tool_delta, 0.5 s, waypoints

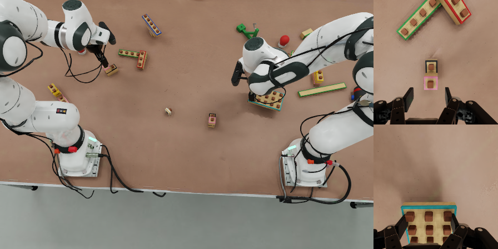R 330 1067 569, 25 97 -6, 33 -3 94, 78. L -428 1031 730, -1 100 0, 58 0 -81, 60. Camera 1138, -1 93 36, 100 1 0

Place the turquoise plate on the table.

R723493418497500476460 L500500500500500500499
